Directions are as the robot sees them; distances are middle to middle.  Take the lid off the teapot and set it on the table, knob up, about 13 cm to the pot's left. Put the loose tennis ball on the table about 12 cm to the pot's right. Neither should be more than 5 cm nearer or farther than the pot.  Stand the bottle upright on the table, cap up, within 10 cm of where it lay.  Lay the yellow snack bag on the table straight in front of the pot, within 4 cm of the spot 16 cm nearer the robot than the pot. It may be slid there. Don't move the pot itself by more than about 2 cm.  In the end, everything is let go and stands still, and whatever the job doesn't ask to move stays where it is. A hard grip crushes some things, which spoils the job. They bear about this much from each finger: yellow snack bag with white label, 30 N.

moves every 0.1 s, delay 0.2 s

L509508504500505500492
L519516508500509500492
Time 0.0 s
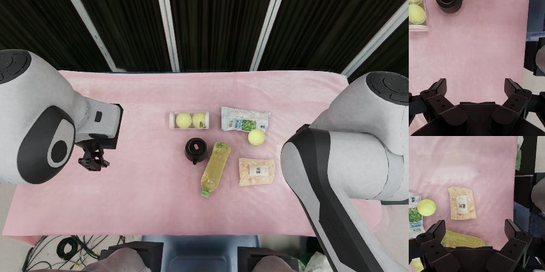C569 R564647287500600495496495400085e559558173 L439641295500600503497503400085e434559176

L529525512500514500486
L537532515499517500493
L537535514499518500494
L538537514498518500493
L538537515498518499492
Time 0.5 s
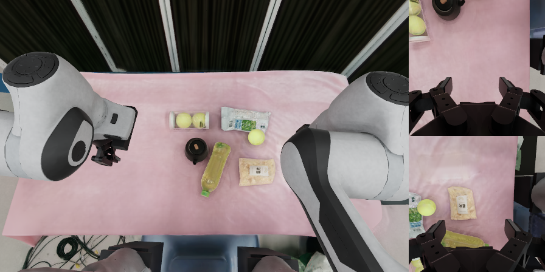C569 R564647287500600495496495400085e559558173 L448647299499600503483503402070e433556182

L538537515499519499494
L528527511499514499500
L528527511499514499492
L531526513499515499492
L536529516499517498493
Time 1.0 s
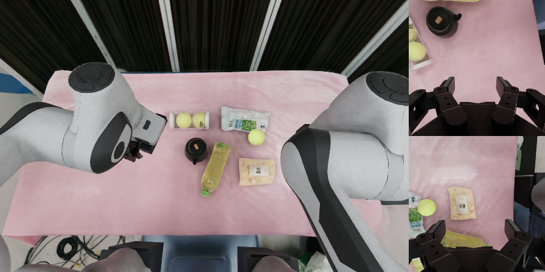C569 R564647287500600495496495400085e559558173 L460659304498600502462502408058e434552195

L529523513499513498500
L530526514498514499493
L532528516498515499492
L536531518499518499493
L529525514499513499500
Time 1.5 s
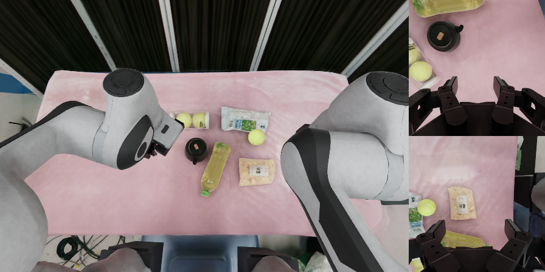C569 R564647287500600495496495400085e559558173 L469666307499600502448501415046e436551205

L530527514498514499494
L531529515498515499494
L535532518499518499495
L528526514499513500500
L528528514499513500500
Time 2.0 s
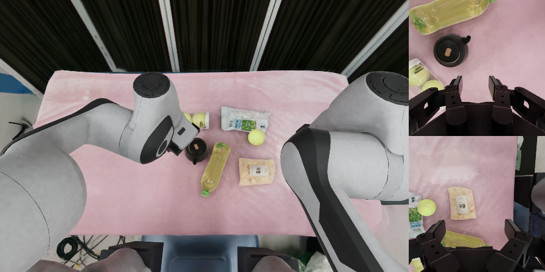C569 R564647287500600495496495400085e559558173 L479675312500600502433501426040e440551218

L525527514499514500500
L524526514500514500500
L522524513500513501500
L517519511500510501500
L514517510500509500500
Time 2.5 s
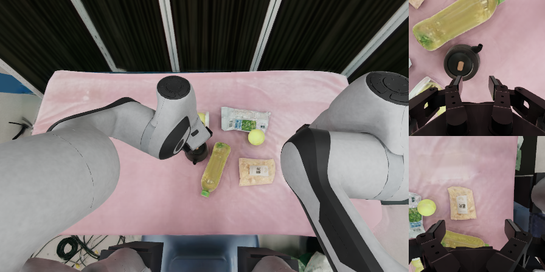C569 R564647287500600495496495400085e559558173 L488684315500600501423501436040e444553229

L512515509500508500500
L510514508500507500500
L510513507500506500500
L510512506500506500500
L509512506501506500500
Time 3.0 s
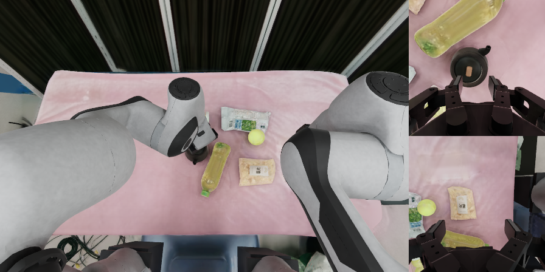C569 R564647287500600495496495400085e559558173 L492688317500600500419500442040e447555235

L509512506501506501500
L508510505501506501500
L506508504500504500500
L505506504500503500500
L503505503
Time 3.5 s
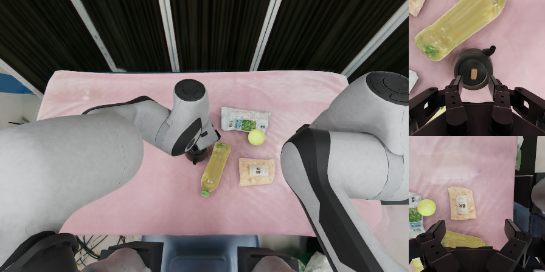C569 R564647287500600495496495400085e559558173 L494691318500600500416500445040e448556238

L502504503
L502504502
L502504502
L502503502
L501502501
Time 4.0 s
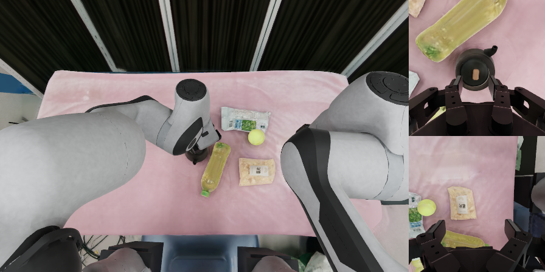C569 R564647287500600495496495400085e559558173 L495691319500600500415500447040e449556239

hold
hold
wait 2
L499503499500503500500
L498508499500505500500
L498513498500506500500
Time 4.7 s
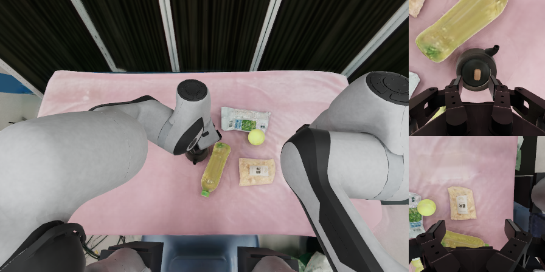C569 R564647287500600495496495400085e559558173 L495692319500600500414500449040e449557241

L497517498500505500500
L497516497500504500500
L496515497
L496513497
L495511497
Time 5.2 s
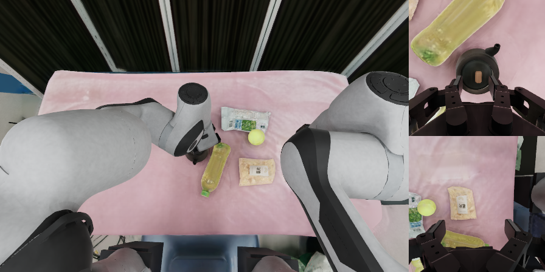C569 R564647287500600495496495400085e559558173 L496697319500600500412500453040e450558243

L495509497
L495508497
L495508498
L495506498
L494505498
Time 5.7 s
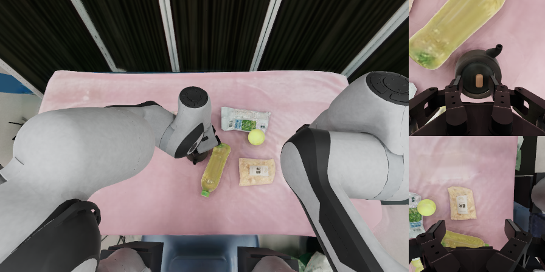C569 R564647287500600495496495400085e559558173 L496700319500600500411500454040e451559245

L494503498
L494502498
L494501498
L494501498
L495501498
L496500498
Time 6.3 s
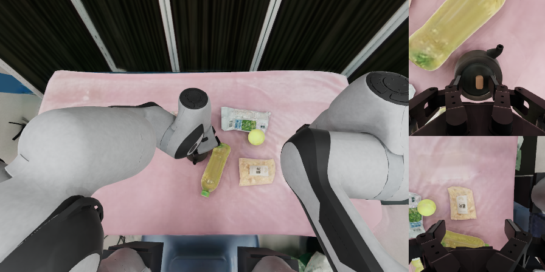C569 R564647287500600495496495400085e559558173 L495701319500600500411500454040e451560246

L497499498
L499498499
L499498499
L500497500
L500497500
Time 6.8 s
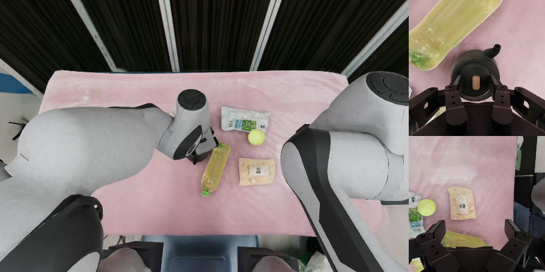C569 R564647287500600495496495400085e559558173 L494701319500600501411500454040e451559246

L500498500
L500498499
hold
hold
hold
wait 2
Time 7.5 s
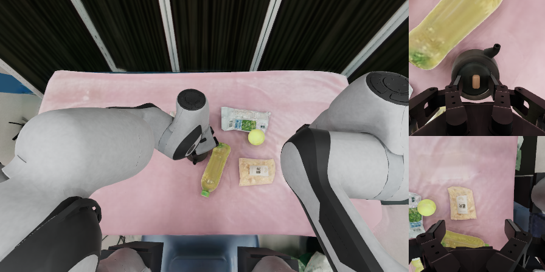C569 R564647287500600495496495400085e559558173 L494701319500600501411500454040e451559246

L500500500500501500460
L500500500500501500460
L500500500500501500463
L500500500500501500472
L500500500500500500481
L500500500500500500489
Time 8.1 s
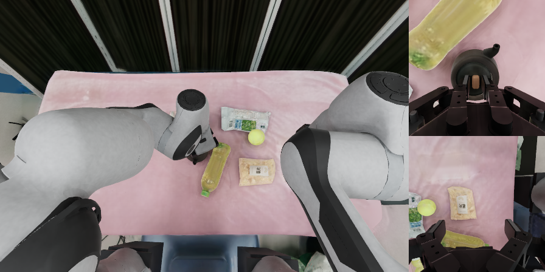C569 R564647287500600495496495400085e559558173 L494701319500600501411500454011e451559245

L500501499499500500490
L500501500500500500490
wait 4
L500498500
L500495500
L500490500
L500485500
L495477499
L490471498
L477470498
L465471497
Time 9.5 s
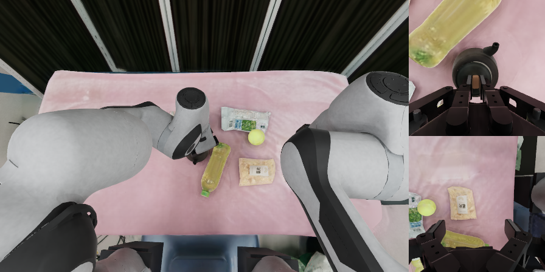C569 R564647287500600495496495400085e559558173 L494697319499600502411500454011e449558243

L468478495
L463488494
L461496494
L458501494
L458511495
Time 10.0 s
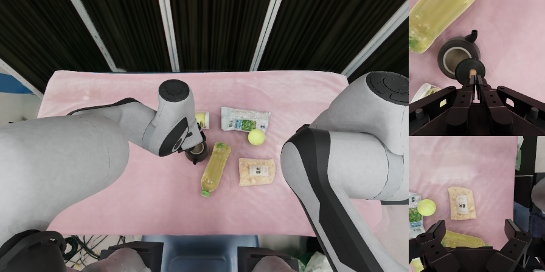C569 R564647287500600495496495400085e559558173 L479691319498600502411499454002e445555236

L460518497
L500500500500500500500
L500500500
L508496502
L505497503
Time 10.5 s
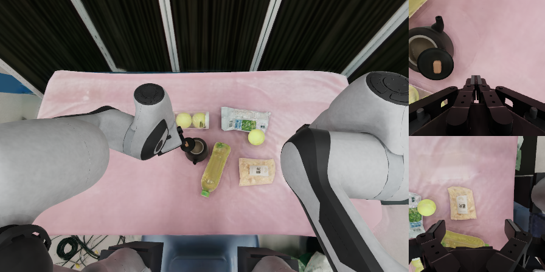C569 R564647287500600495496495400085e559558173 L469694317498600500411498454002e443554235

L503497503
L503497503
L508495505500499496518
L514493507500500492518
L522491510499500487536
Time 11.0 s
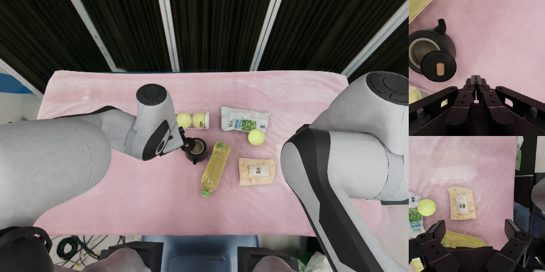C569 R564647287500600495496495400085e559558173 L470694317499600500411499454008e443554235

L529489512499501483528
L532492512500501483520
L532497512500502485511
L524500510500502489500
L519507509500501493500
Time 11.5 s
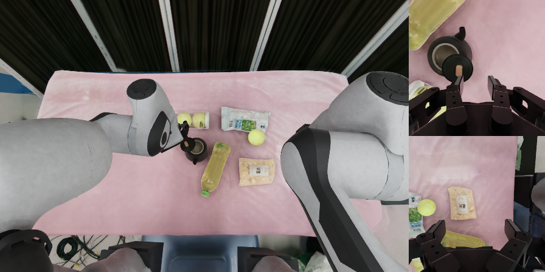C569 R564647287500600495496495400085e559558173 L478691319515599499412513454040e443554235

L516512509500501495500
L515515509500501496500
L514516508
L512516509
L510515509
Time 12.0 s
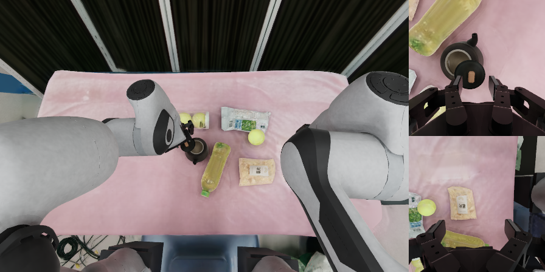C569 R564647287500600495496495400085e559558173 L483693319520598499412517455040e444555237

L509513509
L509512508
L509512508
L509510508
L508508508
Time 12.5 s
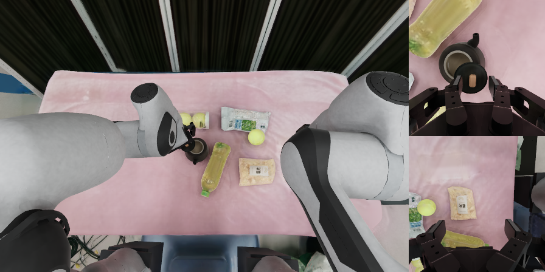C569 R564647287500600495496495400085e559558173 L483697319520598499412517455040e445556240

L508506508
L507504508
L507504508
L506504507
L505503505
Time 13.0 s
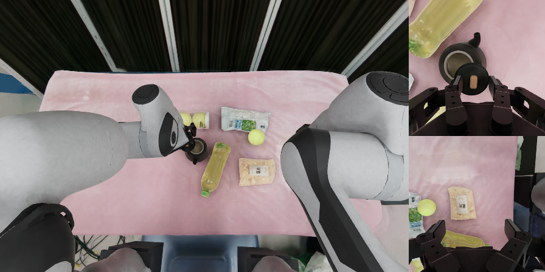C569 R564647287500600495496495400085e559558173 L484698320521598499413519455040e446557242

L503502502
hold
hold
hold
hold
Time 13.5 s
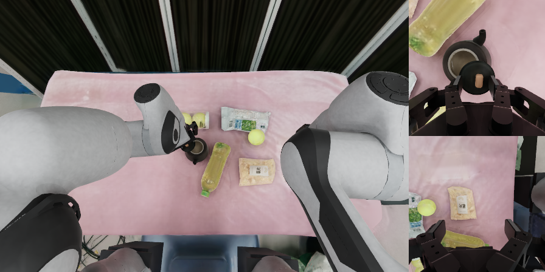C569 R564647287500600495496495400085e559558173 L486699322522598499413519455040e446558244

L499499499
L499499499
L499499499
L499499499
L499499499
L499499499
L497499497500500501494
L495500496500500501494
L495500496500500501461
L495500496500500501466
L495500496500500501469
L496499496500500501478
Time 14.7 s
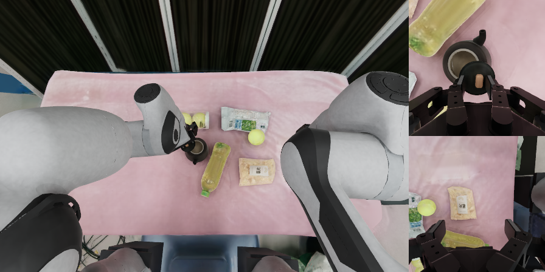C569 R564647287500600495496495400085e559558173 L485699321522598499413519455023e446558244

L497499496500500500487
L498499497500500500490
L499499498500500500490
L499499500500500500490
hold
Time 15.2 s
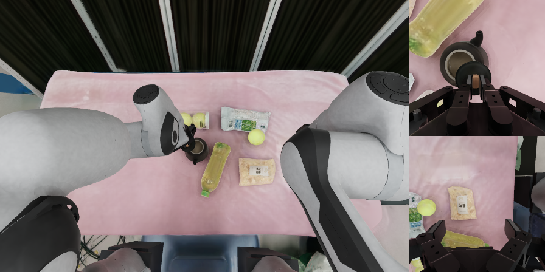C569 R564647287500600495496495400085e559558173 L485699320522598499413519455011e446557243

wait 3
L499497500
L499494500
L490490499500500502490
L482488498500500504490
L468491494500500508490
L458495491499499511490
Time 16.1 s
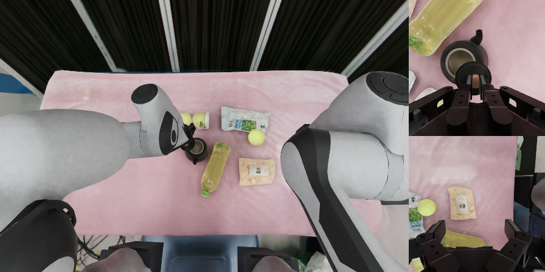C569 R564647287500600495496495400085e559558173 L482697321520598501412518456011e445556241

L466497490498498509490
L466507490498498509490
L466514491499498510490
L469517492499498509490
L475522495500497508490
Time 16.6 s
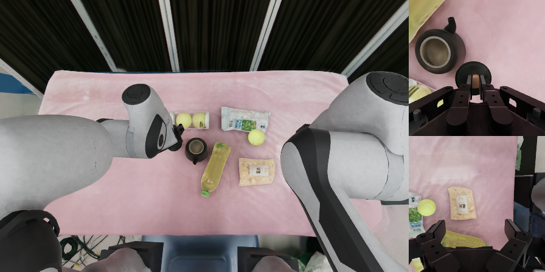C569 R564647287500600495496495400085e559558173 L470697319509600501410509457011e443555239

L481525498500497506490
L486526500500498505490
L491524501500498504490
L494523503500498503490
L497520503500498502490
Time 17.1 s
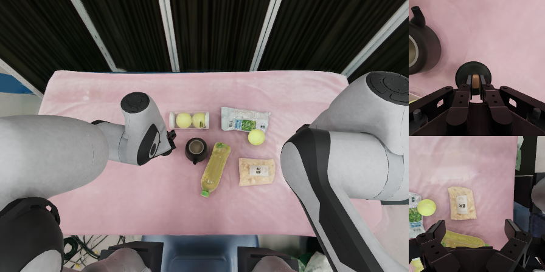C569 R564647287500600495496495400085e559558173 L462703317502600501410502457011e443556241

L499519503
L499518504
L499516504
L499516504
L500516504
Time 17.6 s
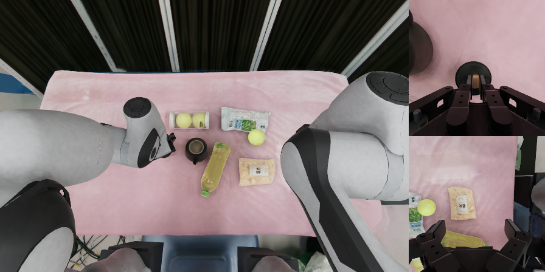C569 R564647287500600495496495400085e559558173 L461708317501600501410502457011e443558245

L500513505
L500511505
L500509505
L500507505
L500507506
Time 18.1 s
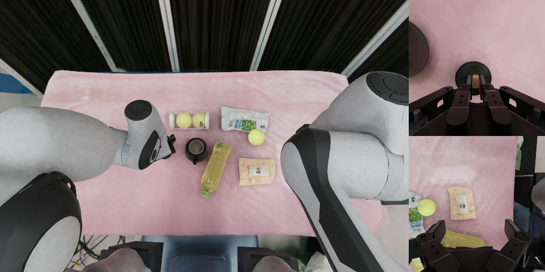C569 R564647287500600495496495400085e559558173 L461710317501600501410502457011e444559247

L500507506
L500506505
L501505505
L500503504
L500501502
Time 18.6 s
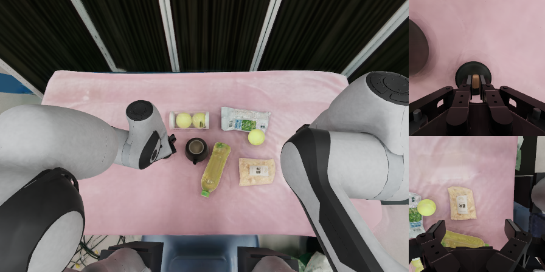C569 R564647287500600495496495400085e559558173 L461712318500600501411501455011e444560249

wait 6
L500498499
L500498499
hold
L500498499500500500530
L500498499500500500530
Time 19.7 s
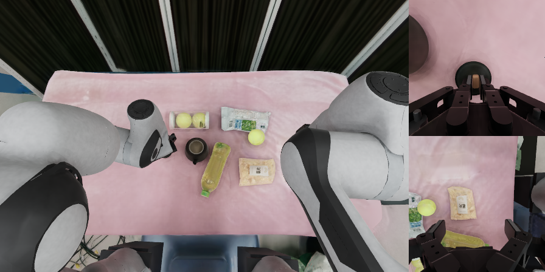C569 R564647287500600495496495400085e559558173 L461712318500600501411501455011e444560250

L500499499500500500529
L500499498500500500521
L500499498499500500512
L500500498
L500500498
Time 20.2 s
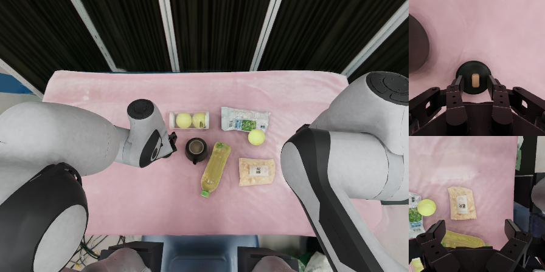C569 R564647287500600495496495400085e559558173 L461712319500600501411501455041e444560250

L500500497
L500500497
L500500497
L500500498
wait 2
L500489500
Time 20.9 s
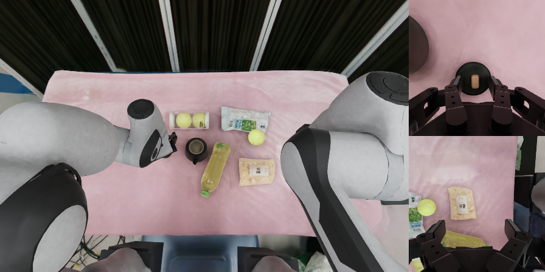C569 R564647287500600495496495400085e559558173 L461712318500600501411500455041e444560249

L501479500
L506466498501504500507
L511456495502508500507
L523455488504514500514
L532457481505520500508
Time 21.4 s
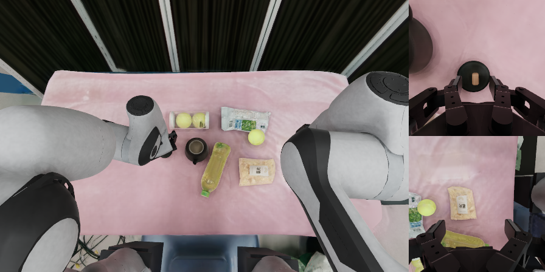C569 R564647287500600495496495400085e559558173 L463703318500600501409500458049e443557242

L538468475505522500515
L542478473504523501508
L537486476503521501506
L536491477503520501508
L537493479503521500508
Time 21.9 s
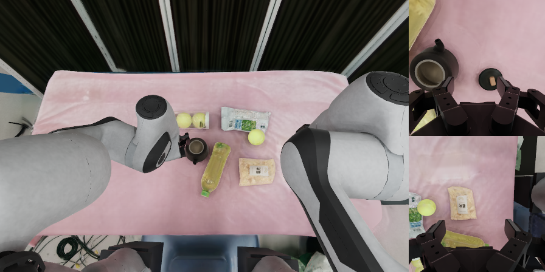C569 R564647287500600495496495400085e559558173 L476693311501600506402502479064e443553230

L535494481503519500508
L538495481504520500507
L540495481505521499507
L538496482505520499506
L537497484505519499500
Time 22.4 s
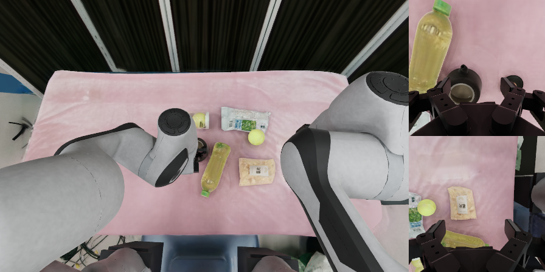C569 R564647287500600495496495400085e559558173 L490691303501600508400501502079e444552224

L534498486505517499500
L531499489504515498500
L527499491504513498500
L520500495503510498500
L517500497503509498500
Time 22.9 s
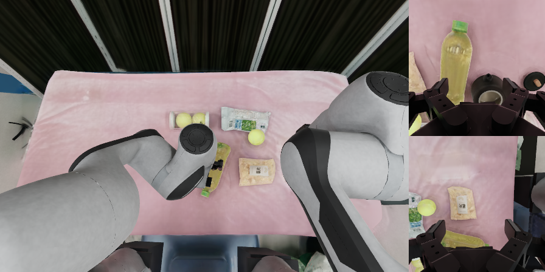C569 R564647287500600495496495400085e559558173 L501690296502599511402500521080e446552222

L516500498503508498500
L516500498503508498500
L516501498502507498500
L516501498502507498500
L516501498502507498500
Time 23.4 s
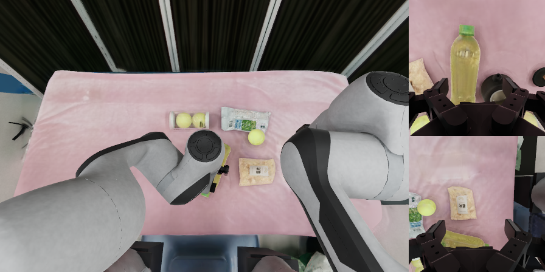C569 R564647287500600495496495400085e559558173 L505689294503599512404499528080e446552222

L516501499502506498500
L514501500502505497500
L512501502502504497500
L510501503502503497500
L509501503501503498500
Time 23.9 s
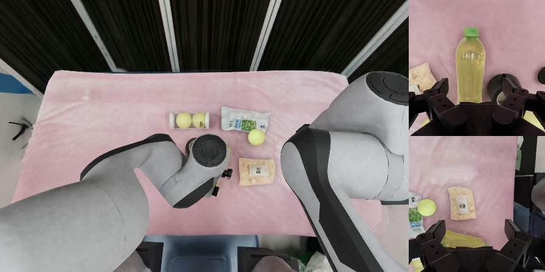C569 R564647287500600495496495400085e559558173 L508689293503599513405499532080e447552221

L509502503501503498500
L509502503501503498500
L508502502
L505503502
L503503502
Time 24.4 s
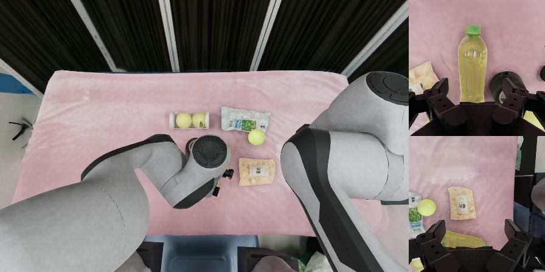C569 R564647287500600495496495400085e559558173 L509689293505599514406500534080e447552221

L501503502
L501502502
L501500502
L501499502
L501499501
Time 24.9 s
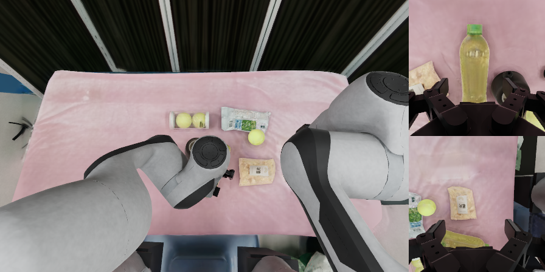C569 R564647287500600495496495400085e559558173 L510690293506599513406501535080e447552223

hold
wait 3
L500511500
L500522501
L502535503
L502542504
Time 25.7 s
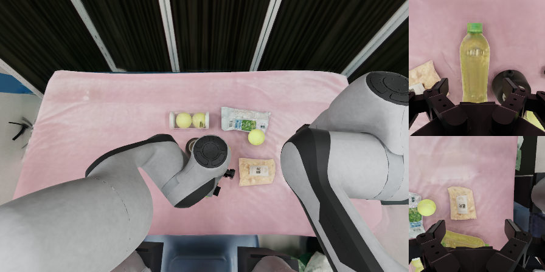C569 R564647287500600495496495400085e559558173 L510692293505599514407500537080e449553227

L503541504499496499500
L504536505499496499500
L505530506499496498500
L506523506500497498500
L506518505500497498500
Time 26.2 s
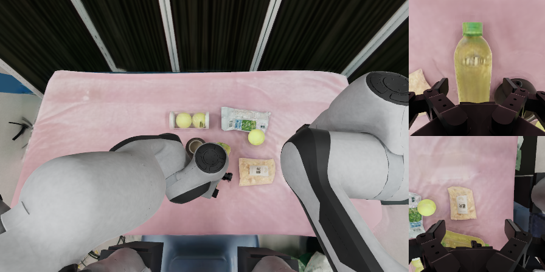C569 R564647287500600495496495400085e559558173 L509705294505599513407500536080e454557237

L506514503
L506509502
L505508502
L505508502
L504508502
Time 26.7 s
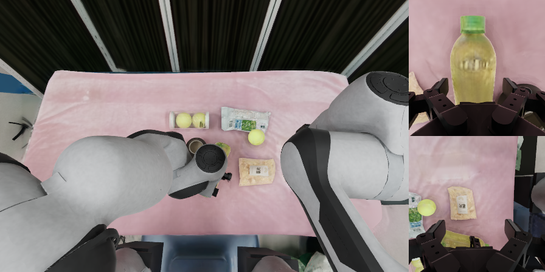C569 R564647287500600495496495400085e559558173 L510710295505599513407500536080e457560243

L504509502
L504507502
L504505501
L504502501
L504500501
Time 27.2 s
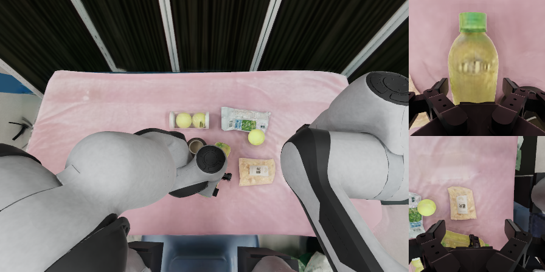C569 R564647287500600495496495400085e559558173 L510713296505599513407500536080e458561245

L504499501
L504499501
L503499500
hold
hold
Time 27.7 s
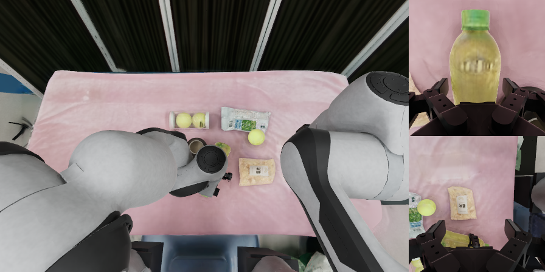C569 R564647287500600495496495400085e559558173 L511713296506599513406501535080e459562246

hold
hold
hold
L499500500500500501460
L499500500500500501460
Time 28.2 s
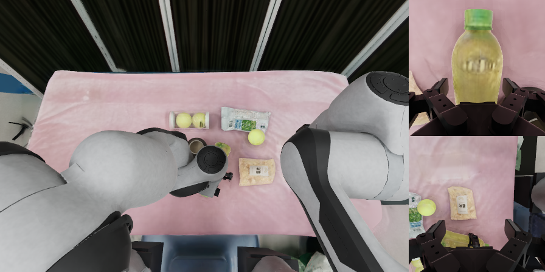C569 R564647287500600495496495400085e559558173 L511713296506599514406501534079e459562246

L500500500500500500460
L500500500500500500460
L500500500500500500460
L500500500500500500460
L500500500500500500460
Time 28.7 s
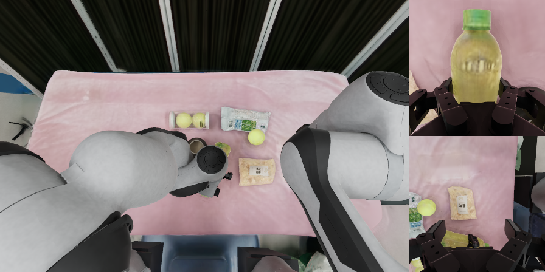C569 R564647287500600495496495400085e559558173 L511713296506599514406501534060e459561246

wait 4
L500493500
L500486500
L499475498498499500490
L499464496495499500490
L496453493491498500490
L493445492488497500490
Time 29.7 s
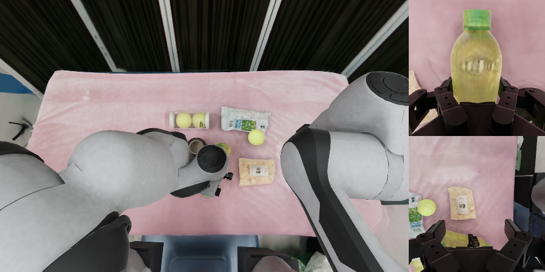C569 R564647287500600495496495400085e559558173 L512711294506599509405503531060e456560243

L490443489484495500490
L489444486482495500490
L488448485480494499490
L489451484478494498490
L488456485477493497490
